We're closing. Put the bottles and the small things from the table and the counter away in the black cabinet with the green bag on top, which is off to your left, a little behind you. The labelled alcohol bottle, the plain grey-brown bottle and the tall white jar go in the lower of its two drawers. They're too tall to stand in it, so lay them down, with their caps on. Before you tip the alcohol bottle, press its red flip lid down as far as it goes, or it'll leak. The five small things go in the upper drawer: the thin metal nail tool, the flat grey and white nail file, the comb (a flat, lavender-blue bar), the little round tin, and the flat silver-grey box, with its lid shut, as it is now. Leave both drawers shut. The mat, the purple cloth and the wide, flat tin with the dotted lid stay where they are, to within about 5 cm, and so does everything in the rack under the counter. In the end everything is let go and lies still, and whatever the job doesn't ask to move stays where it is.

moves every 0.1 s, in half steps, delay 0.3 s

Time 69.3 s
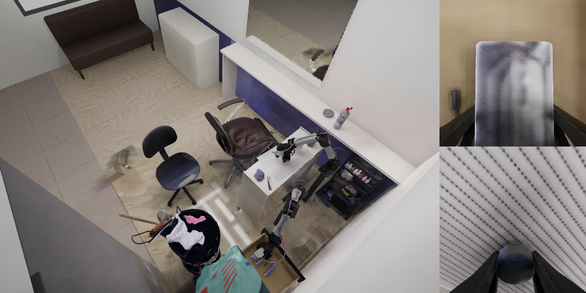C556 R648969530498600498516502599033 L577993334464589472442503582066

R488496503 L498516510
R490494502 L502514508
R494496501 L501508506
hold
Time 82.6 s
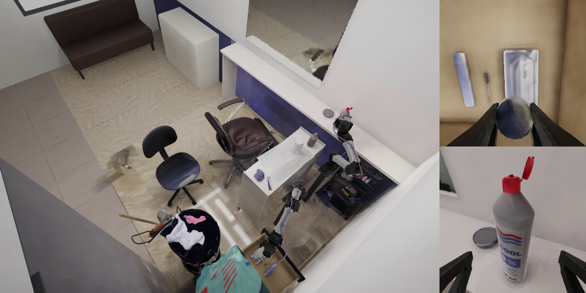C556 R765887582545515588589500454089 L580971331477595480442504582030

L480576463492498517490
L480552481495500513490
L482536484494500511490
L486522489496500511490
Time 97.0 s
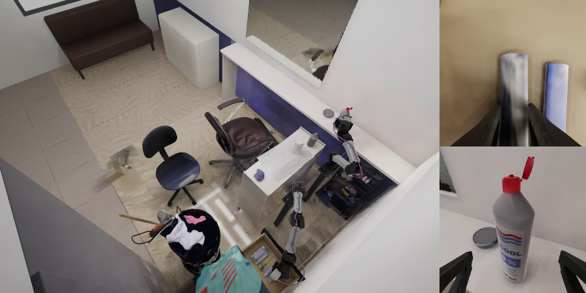C556 R765887582545515588589500454089 L600996301467589467429500570026

L505502502
L504500500
L504496500
L503496501
L503496501
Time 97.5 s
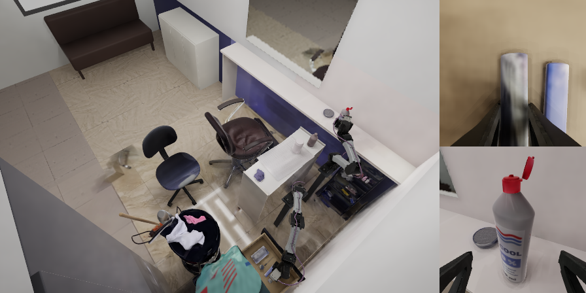C556 R765887582545515588589500454089 L600997301467589467429500570026

L503496501
L503496501
L503496501
L503496501
L503496501
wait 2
L503496501501500497516
L502494499501500497516
L501480497501500497514
L498468492
L495438494
L490410494495502504500
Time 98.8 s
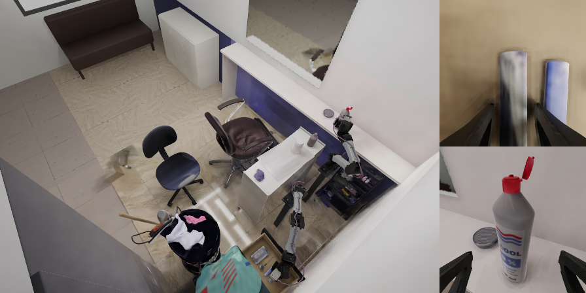C556 R765887582545515588589500454089 L600997301468589468429500570041

L473378517492510511500
L453354540489518519500
L449348561485524529500
L447352565477526540500
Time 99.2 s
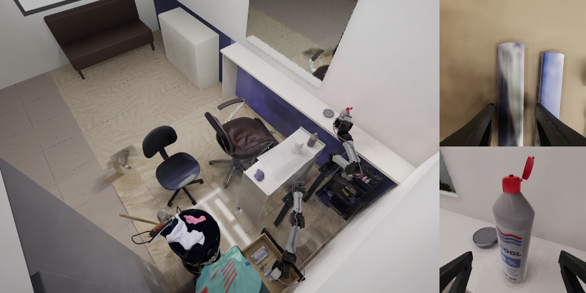C556 R765887582545515588589500454089 L601993304470591472428499570041

L482362566472522544530
L515368559467516547530
L547376553460508546516
L569384549455502545500
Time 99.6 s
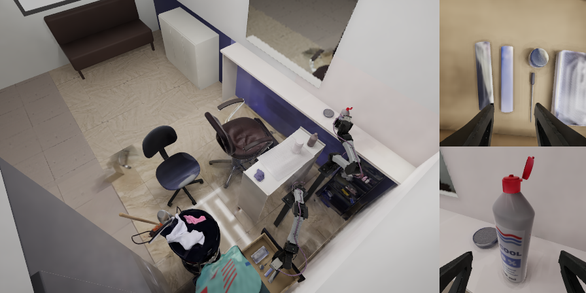C556 R765887582545515588589500454089 L599975319461589475435492575047

L571416562453502540500
L559444574452502534500
L529490590456506523500
L508518596458510518500
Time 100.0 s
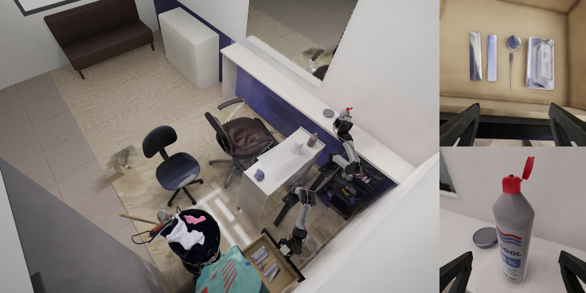C556 R765887582545515588589500454089 L610963336447579468436488576070

L466542587462516509500
L436554576468520502500
L407540533469520499500
L402538502475516499500
